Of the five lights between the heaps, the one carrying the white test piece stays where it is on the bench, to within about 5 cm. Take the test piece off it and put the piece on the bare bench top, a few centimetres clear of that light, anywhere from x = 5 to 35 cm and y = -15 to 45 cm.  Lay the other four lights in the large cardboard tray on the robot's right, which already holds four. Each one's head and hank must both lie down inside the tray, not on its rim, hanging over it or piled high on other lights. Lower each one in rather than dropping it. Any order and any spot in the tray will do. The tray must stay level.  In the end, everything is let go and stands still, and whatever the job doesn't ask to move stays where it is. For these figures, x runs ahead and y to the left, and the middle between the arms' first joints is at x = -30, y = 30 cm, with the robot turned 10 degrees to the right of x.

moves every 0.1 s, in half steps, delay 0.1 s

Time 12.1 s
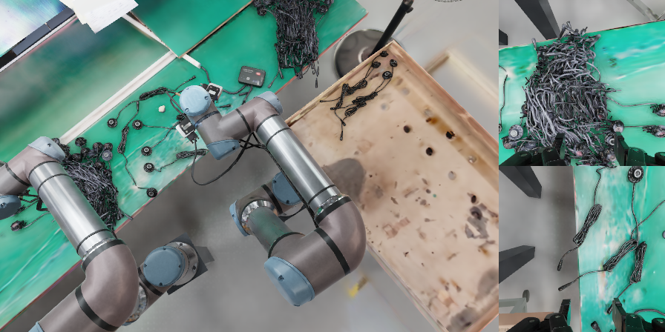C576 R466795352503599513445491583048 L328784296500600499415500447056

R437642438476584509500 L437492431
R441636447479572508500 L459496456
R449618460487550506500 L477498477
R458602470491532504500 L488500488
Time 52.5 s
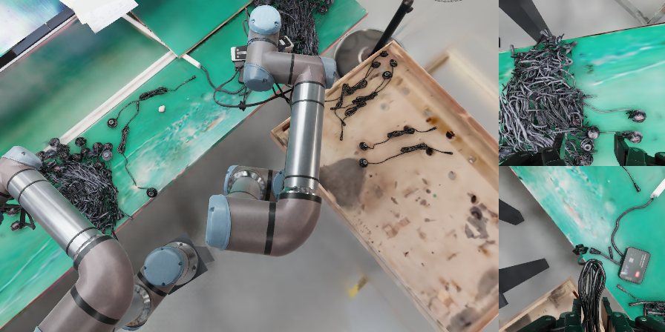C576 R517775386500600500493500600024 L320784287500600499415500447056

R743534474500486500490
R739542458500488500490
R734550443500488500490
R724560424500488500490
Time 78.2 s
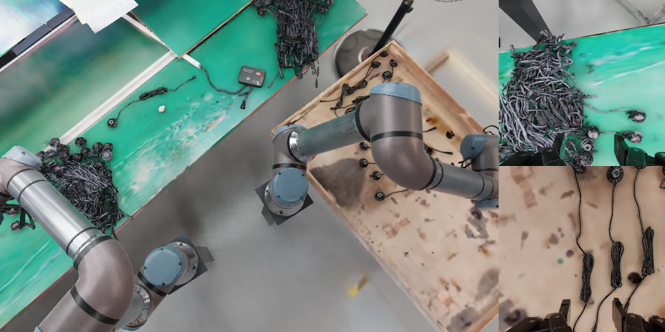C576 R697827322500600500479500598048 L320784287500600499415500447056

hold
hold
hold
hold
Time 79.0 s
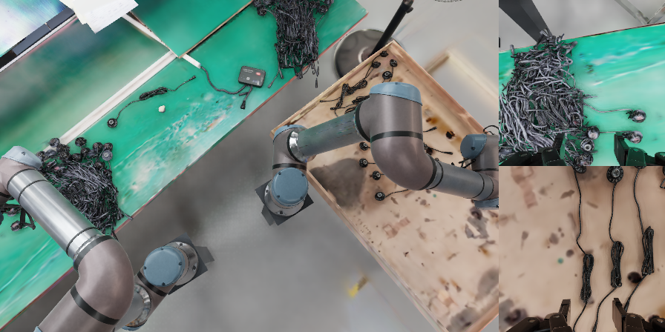C576 R697827322500600500479500598048 L320784287500600499415500447056

hold
hold
hold
hold
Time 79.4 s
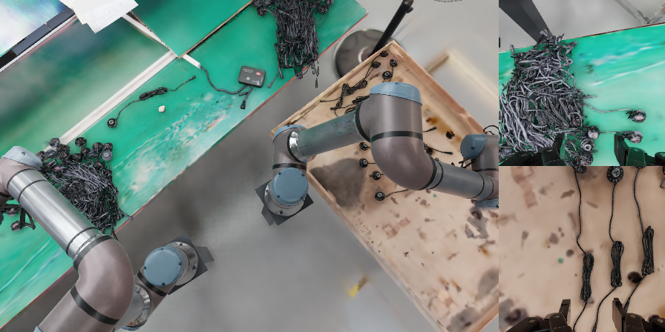C576 R697827322500600500479500598048 L320784287500600499415500447056

done
